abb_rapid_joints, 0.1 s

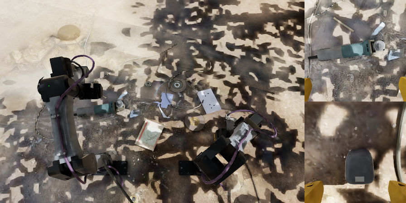R joints -51 73 42 -55 -6 -46, 138 -376 54, 13 1 -99, -9 -100 -3, 66. L joints 14 77 99 -84 5 11, 275 281 306, 47 1 -88, 2 -100 -1, 93. Camera -104 -17 926, 47 2 -88, 0 -100 -2
T_ROB_R: MoveAbsJ [-51.5,73.2,41.8,-54.8,-6.1,-46.0], vmax, fine, tool0;
T_ROB_R: g_MoveTo 66.1;
T_ROB_L: MoveAbsJ [13.7,77.2,98.6,-83.7,5.5,11.1], vmax, fine, tool0;
T_ROB_L: g_MoveTo 93.0;

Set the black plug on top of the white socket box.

T_ROB_R: MoveAbsJ [-52.0,76.3,37.6,-47.1,-6.1,-47.4], vmax, fine, tool0;
T_ROB_R: g_MoveTo 65.6;
